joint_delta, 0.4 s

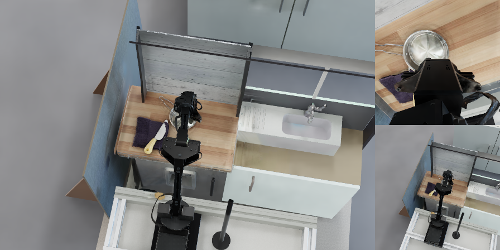R joints 2 17 14 -1 56 25, 336 18 65, -1 0 -100, -40 -92 0, 25. Camera -431 -105 1793, 39 6 -92, 16 -99 0

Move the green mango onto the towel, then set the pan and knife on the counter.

R475498504495497518501
